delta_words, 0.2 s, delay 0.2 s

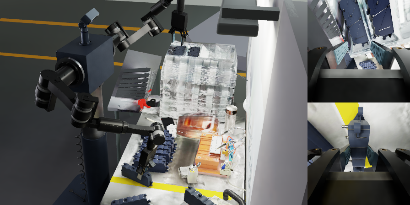R -64 1366 1625, -22 97 14, -55 0 -84, 34. L 154 882 2351, -3 98 19, 85 12 -51, 57. Base. Head 8 45. Camera 1425, 0 49 87, 100 0 0

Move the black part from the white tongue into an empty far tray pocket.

R up 23 close 5 L right 0 tipaway 0 close 1 B500500500
